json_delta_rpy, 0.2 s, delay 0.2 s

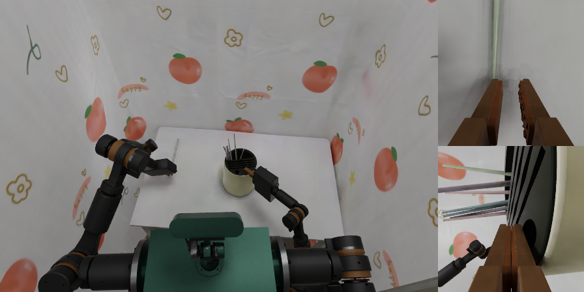R 421 -153 206, 74 65 -16, -12 -11 -99, 0. L 512 219 33, 20 -30 -93, -6 -95 30, 11. Camera -144 -33 1207, 57 0 -82, -2 -100 -2

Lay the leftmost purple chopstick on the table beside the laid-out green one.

{"left": {"position": {"x": -17.2, "y": -40.4, "z": 14.8}, "rotation": {"roll": -9.0, "pitch": 11.1, "yaw": 10.2}, "grip": 0.15}}
